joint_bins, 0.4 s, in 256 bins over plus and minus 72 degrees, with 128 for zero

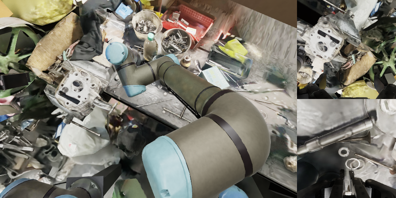R joints 112 -57 99 -150 -112 50, 621 20 39, 39 -23 -89, 50 87 -1, 11. L joints 73 -127 111 -103 -82 -16, 372 336 426, 49 0 -87, -2 100 -1, 87. Camera 194 15 815, 28 -4 -96, -4 -100 3

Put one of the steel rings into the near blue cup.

128 131 129 124 128 128 33 128 128 128 128 128 128 255
